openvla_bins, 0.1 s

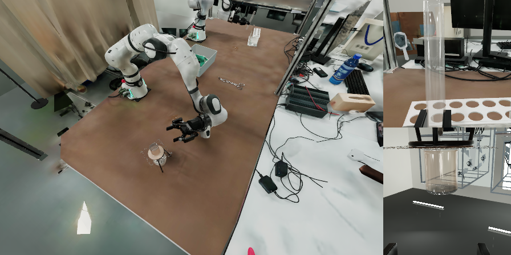R -104 35 752, -85 34 -41, 52 69 -50, 75. L 617 -1131 1648, 94 34 -6, -31 79 -53, 18. Camera 850, -1 -58 -81

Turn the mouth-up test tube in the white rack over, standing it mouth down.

128 128 128 128 128 128 216 134 128 127 126 133 124 0
